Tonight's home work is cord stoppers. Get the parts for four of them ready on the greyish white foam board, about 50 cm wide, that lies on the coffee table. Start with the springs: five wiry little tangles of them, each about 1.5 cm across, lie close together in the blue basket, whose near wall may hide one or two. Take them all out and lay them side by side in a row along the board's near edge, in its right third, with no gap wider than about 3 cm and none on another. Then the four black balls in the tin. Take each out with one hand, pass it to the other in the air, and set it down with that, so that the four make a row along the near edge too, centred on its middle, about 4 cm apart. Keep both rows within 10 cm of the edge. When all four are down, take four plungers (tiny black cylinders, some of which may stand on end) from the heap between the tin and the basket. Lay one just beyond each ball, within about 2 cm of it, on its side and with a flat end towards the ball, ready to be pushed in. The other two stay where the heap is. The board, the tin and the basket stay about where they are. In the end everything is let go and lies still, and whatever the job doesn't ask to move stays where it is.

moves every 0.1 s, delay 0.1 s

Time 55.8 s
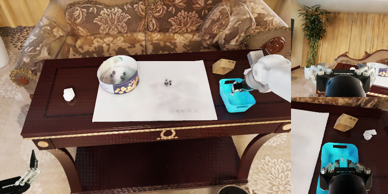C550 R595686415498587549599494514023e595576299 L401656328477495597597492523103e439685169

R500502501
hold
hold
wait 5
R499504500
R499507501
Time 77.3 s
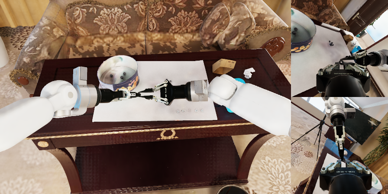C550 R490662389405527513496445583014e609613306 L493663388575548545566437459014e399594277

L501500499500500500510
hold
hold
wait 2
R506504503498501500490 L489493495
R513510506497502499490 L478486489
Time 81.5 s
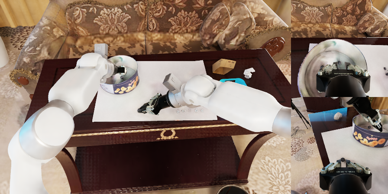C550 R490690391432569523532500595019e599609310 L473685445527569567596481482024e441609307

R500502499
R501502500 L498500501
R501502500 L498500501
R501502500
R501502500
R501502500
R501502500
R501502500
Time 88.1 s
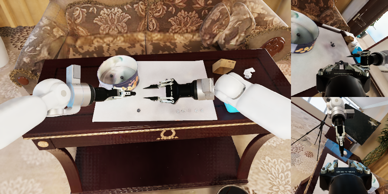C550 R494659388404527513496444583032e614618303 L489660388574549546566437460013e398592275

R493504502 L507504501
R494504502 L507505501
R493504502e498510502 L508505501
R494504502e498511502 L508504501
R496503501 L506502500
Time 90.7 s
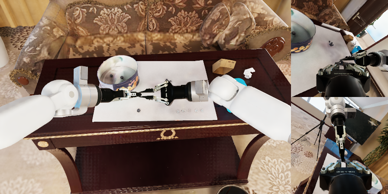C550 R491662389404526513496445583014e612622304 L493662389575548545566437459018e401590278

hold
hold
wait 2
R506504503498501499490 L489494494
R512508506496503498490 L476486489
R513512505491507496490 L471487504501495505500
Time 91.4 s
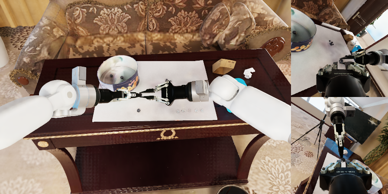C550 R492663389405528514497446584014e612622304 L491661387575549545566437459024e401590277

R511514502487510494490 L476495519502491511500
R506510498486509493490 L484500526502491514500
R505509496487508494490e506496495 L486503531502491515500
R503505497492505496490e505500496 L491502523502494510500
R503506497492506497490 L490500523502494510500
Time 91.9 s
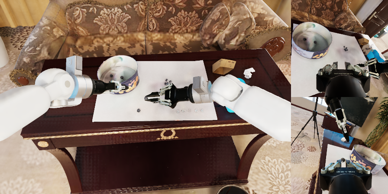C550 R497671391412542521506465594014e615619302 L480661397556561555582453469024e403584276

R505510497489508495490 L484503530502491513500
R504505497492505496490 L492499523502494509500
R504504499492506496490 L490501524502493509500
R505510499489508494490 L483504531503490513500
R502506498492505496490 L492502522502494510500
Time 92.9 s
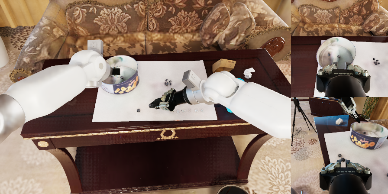C550 R502681390428565524527495596014e613615303 L466665421512573568599491493024e423582291

R500512501493505497490 L491503523502494509500
R497516502497501499490 L491505522502493510500e520518516
R494523503 L482510528502489515500e528528522
R496520500499500500514 L497522525500496510500
R499507500500500500511 L497523521499501504500
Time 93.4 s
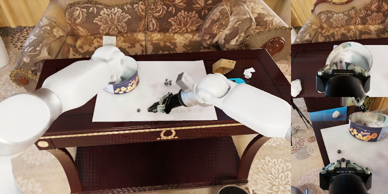C550 R501690391431569522531501595014e609617306 L461670433487571569599513506024e436590300

R500498501501500500509 L489520517498501502500
L493516513499501502500
Re498492501 L496510510499501502500
Re498491501 L497509506
L498508506e502512503
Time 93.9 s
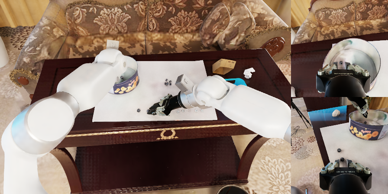C550 R501691391431569523532501595024e608617306 L458679439485573567598517503024e443599306

R499498500 L498509504500501501500e501512503
R498498500 L499508503
R498498499 L498505504499500500500
R499498500 L499506503
R499498500 L499506503499501501500
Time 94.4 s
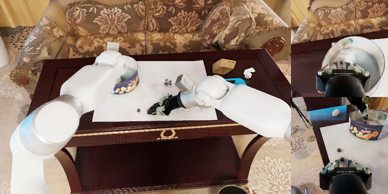C550 R501691391432569523532500595024e608616306 L458683441485574566598518502024e444603307

R499498500e498492501 L498505503
R499498500e498492501 L499502502
R501498500
R500498500
R500498500
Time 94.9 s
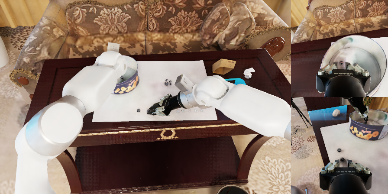C550 R500691391431569523532500595024e607614306 L457685442485574566598519501024e446605308

R500498500
R500498500
R500498500
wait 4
R501495499 L500504502
R503491498 L499508504
R504491499 L499509504
R502494499 L499505503
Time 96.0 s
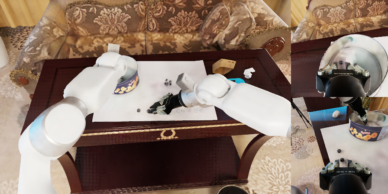C550 R501689391431569523532500595024e608613306 L457687443485574565598519501024e447607308

R501494499 L499504503
R502493498 L499505503
R502492499 L499507503
R502492499 L499505503
R500495499e499492499 L499502501500500500475
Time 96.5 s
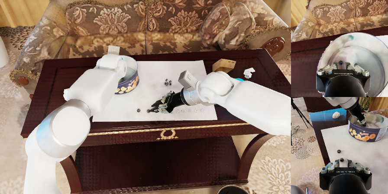C550 R503686391431569523532500595024e610611305 L457690444485574566598519501024e449610309

R500498499e498493500 L499500500500500500475
L500499500500500500486
L500499500500500500487
L500499500501500500487
L500499501501500500487
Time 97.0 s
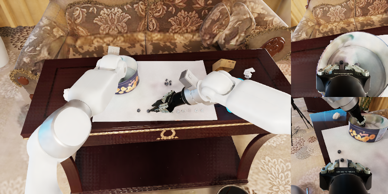C550 R503685390431569523532500595024e610609305 L457691444485574566598519501014e449611309

hold
hold
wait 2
R499497500502499501508 L501487495501499499490
R499493500504497502508 L501474490502498498490
R502491499506496503506 L504465488502498497490
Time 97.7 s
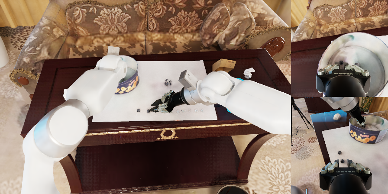C550 R502684390430568523530499595028e610609304 L456688443485573566598519502014e447608308

R502490499506496503500 L506468485502498497490
R501491498506495503500 L508469485502498497490
R500494498503497502500 L505482490e486490494
R502494498504497502500 L508484486501501496490e479490491
R500490497507494504500 L509483477500502493490
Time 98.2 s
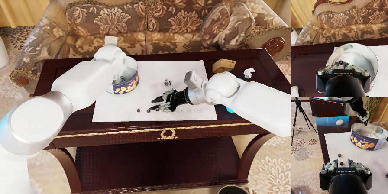C550 R502680390425562524524491597032e613610302 L458673437485571569599514506014e437596303

R501491498506495504500 L509480480500502494490
R502491498506495503500 L514486478499506491490
R500488497509493504500 L517492472498510486490
R501486498510493505500 L513491468498510485490
R502488497509493505500 L517494466498510485490
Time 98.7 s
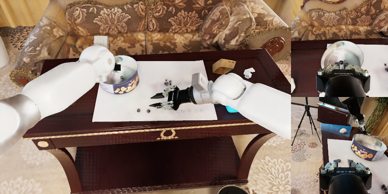C550 R502673389418552524514478596032e616611301 L464666426505573569600496497014e423590295

R501494498505496503500 L515498478499507491490
R502493499505496503500 L512497478499506491490
R502488499509494504500 L519494471498509487490
R504493501506496503500e505509497 L508495480499506491490
R503494500505496503500e504511498 L510496479499506491490
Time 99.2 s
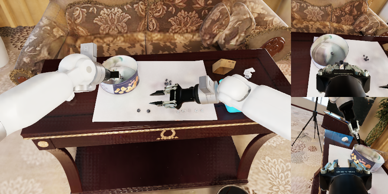C550 R502668388412543521506466594032e618613299 L471664413529570565596476483014e409590285

R501490499508494504500 L518494471498509487490e480502484
R503493501506497503500 L508496480499506491490e487499488
R502495501506496503500 L509497479499506491490
R499492500508494504500 L516495471498509487490
R500496502505496502500 L508497480498505492490
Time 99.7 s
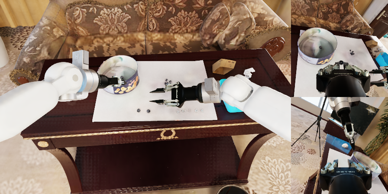C550 R501663387407534518500454589032e619616299 L479661402550564558586458471014e401592279

R499497501506496503500 L510499479498506492490
R497495501508494504500 L516495473498509488490
R499499502505497503500 L507499480499505491490
R491500504 L510500486499505492490
R485500504501500500500 L515498486499506491490e500501500
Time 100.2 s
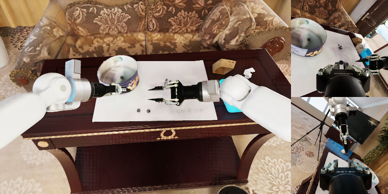C550 R499660387405527514497446584032e617619301 L484660391567555550574444463014e395596274

R481500502e491511507 L509501489498505492490e501500501
R489500503e495512504 L505501493499503495490
R494501502 L506502498
R496503502 L507505500
R496503502 L509504500
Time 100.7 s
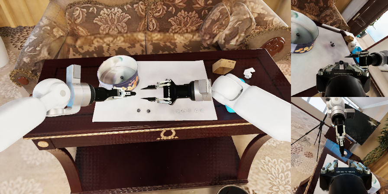C550 R493660388404526513496445583032e614622303 L489660388575549546566437460014e396597275

R496503503 L509504500e507494506
R497503503 L508502501e508492505
R497503503 L507503500
R498503503 L506502501
R499502502 L504501501
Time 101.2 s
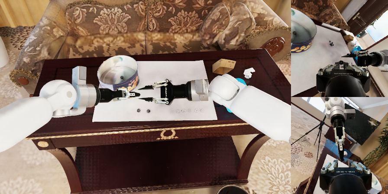C550 R490661388404526513496445583032e612622304 L493662388575548545566437459014e398595277

R501502501e500507500
R501502501e500506500
R502502500
R502502500
R502502500
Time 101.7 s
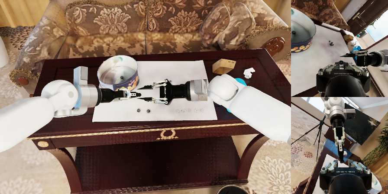C550 R490661388405526514497445583032e612624304 L494662388575549545566436460014e398595277

R501502500
R501502500
R501501500
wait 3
R502502501
R503504501
R502503501500500500469
R501501501500500500469
R501500501500500500479
R501500500500500500488
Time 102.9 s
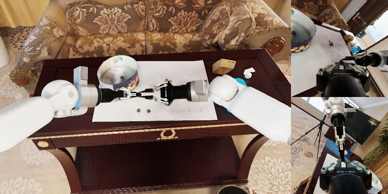C550 R490662388405527513496445584014e612624304 L494662388575548545566436460014e398595277

R500500500501500500488
R500500501501500500488
L499500500500500500514
L499500500500500500512
L499500500500500500509
hold
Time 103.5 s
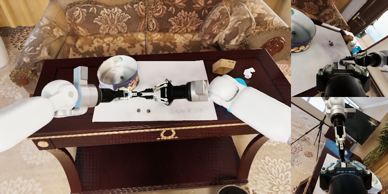C550 R491662389404526513496445583014e612624304 L494662389575548545566436460023e398595277

hold
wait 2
R508506503498501499490 L490494494
R516511506496502498490 L480488489
R519513505492506496490 L476490505501499504500
R517513503489509495490 L479497521502498508500
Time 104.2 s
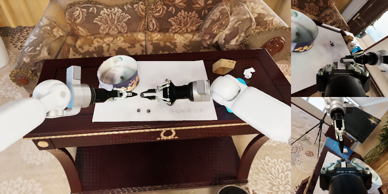C550 R494665390406529515497448586014e613624303 L488660387574549546567437460024e396595274

R509506498491506496490 L484498523503498507500
R506505497492505496490 L487500526502497507500e515488511
R509507498491506496490e507498495 L488505531502497509500e521488516
R510507498491506496490e508499494 L490504534503497510500
R509506498491506496490 L486505536503496509500
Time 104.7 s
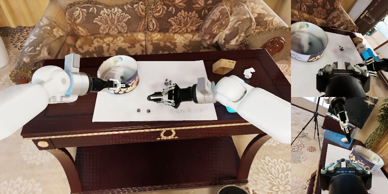C550 R500671391411541521505463593014e617622301 L480661399565558550576449461024e403590280

R509507497490507496490 L487507535502496509500
R509506498491507496490 L487507535502497510500
R510507498491506495490 L487505535503497510500
R510507498491506495490 L487506536503496509500
R510506498491507496490 L486506535502496509500
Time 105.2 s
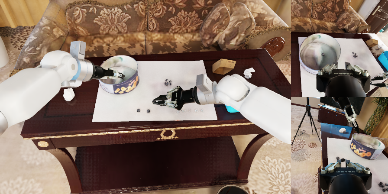C550 R506676391418553524515479597014e619620300 L474664416551566556586464464024e414590289

R509508498490507495490 L489510534502497510500e532504520
R509509498490507495490 L490513534502496510500e534507520
R507507499491506496490 L492515531502496509500
R506509500492506496490 L495521524500496506500
R503510501493505496490 L498524517498497504500
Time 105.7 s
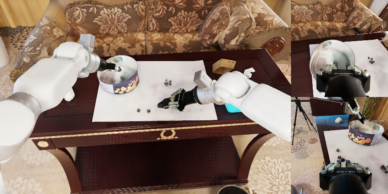C550 R511681390427564524526494596014e618617300 L469671432537572559592479468024e428595299

R502508501495504497490 L501523512498497503500
R503506501496504498490 L501516510499498502500
R503504501497503499490 L501510507
R500506501 L501509505499499501500
R498508501 L501508504
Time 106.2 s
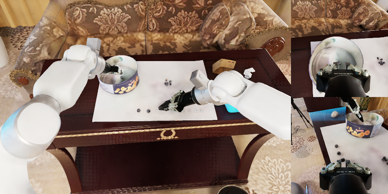C550 R512685391431569523532500595014e616617301 L469680437532575558594481472024e436603305

R498510500 L502508503499499501500
R498508501 L501508502
R498508501e495497503 L502506502
R498508501e495496503 L502507502500499501500
R500507501 L502507502
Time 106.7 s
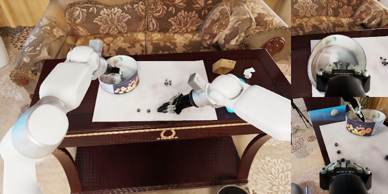C550 R511690391431569523532501595014e615618302 L469684438530576558595482474024e439606306

R500502502 L503504501
R500500501500500500514 L501502501e506499501
R499500500500500500512 Le506498501
R499500499500500500509
R500500499 L501497501
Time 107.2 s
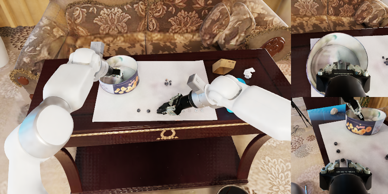C550 R511691392432569523532500595023e614617303 L469686438529576558595483474024e441607307

L502497501
L501498500
L501498500
hold
hold
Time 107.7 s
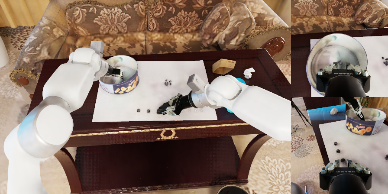C550 R511691392432569523532500595024e614617303 L469685439530576558595483474024e441606307

hold
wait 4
R501495499 L501505502
R503492499 L502508504
R503490500 L503510504
R502492500 L501507503
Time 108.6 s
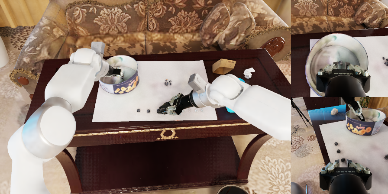C550 R511689391432569523532500595024e615616302 L470687439530576558595482474024e442608307

R501493499 L500505503
R502492499 L500507502
R502491499 L502509501
R502491500e500490499 L502508501
R501494500e499491500 L501505501499500500476
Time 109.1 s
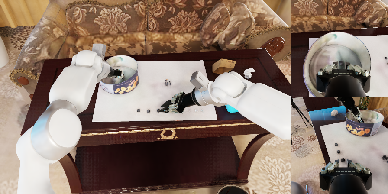C550 R513686391431569523532501595024e616615301 L470690441530576558595483474024e444612308

R501498501 L500502501499500500476
L499501501500500501486
L500501500500500501487
L501501499500500500487
L501501500500500500487
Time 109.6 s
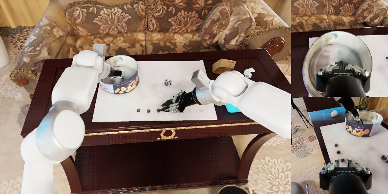C550 R513685391432569523532500595024e616613301 L470690441529576558595483475014e445614309

hold
hold
L502502499
L502502499
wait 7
R498495499503497502508 L498488496501501499490
R496490499507494504508 L496475492502502498490
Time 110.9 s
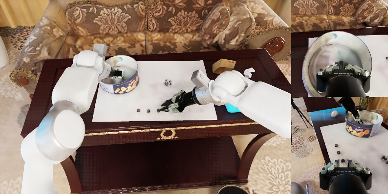C550 R512685391431568523531500595025e616613301 L470690441529576558595483474014e444612308

R496488497509493504506 L493465490503502497490
R495488496509493504500 L495465488502503497490
R494488495508493505500 L497468485502503497490
R495488495509493505500 L500470481502503496490
R495488495509493504500 L503474474500503494490
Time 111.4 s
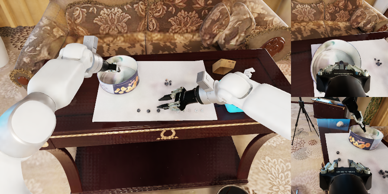C550 R510677390422558525520486597032e619614299 L468674435535572560593480470014e433598302

R494488495508493504500 L506477472499504493490
R494488496509493505500 L509484470499504492490
R496489497509493505500 L512490467498503490490
R497490497509493504500 L514494463497503490490
R496488498509493504500 L514493464498504490490
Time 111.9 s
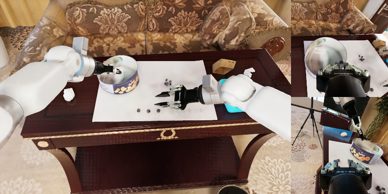C550 R506670389414546523509471595032e621616298 L472665421548567557587466465014e420588292

R496488498509493505500e502512499 L515493465498504490490
R496489498509494505500e501512500 L515495464497503490490
R496490499508494505500 L516493464497503490490
R495491500509493504500 L515492464498504491490
R494492500509493504500 L514493465498504491490
